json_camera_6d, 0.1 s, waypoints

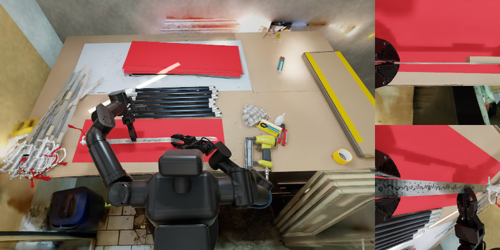R -90 94 1221, -80 -12 59, -2 -97 -23, 31. L -334 89 1218, 20 95 23, 3 23 -97, 3. Camera 1169, 0 -52 -85
{"right": {"position": [-0.090, 0.094, 1.221], "rotation": [-0.600, 0.194, -0.776, -0.020, -0.973, -0.229], "gripper": 0.031}, "left": {"position": [-0.334, 0.089, 1.218], "rotation": [0.980, -0.196, -0.020, 0.026, 0.231, -0.973], "gripper": 0.003}}

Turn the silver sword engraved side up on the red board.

{"right": {"position": [-0.086, 0.124, 1.238], "rotation": [-0.610, 0.107, -0.785, -0.002, -0.991, -0.133], "gripper": 0.000}, "left": {"position": [-0.330, 0.116, 1.241], "rotation": [0.983, -0.181, -0.018, 0.006, 0.128, -0.992], "gripper": 0.000}}
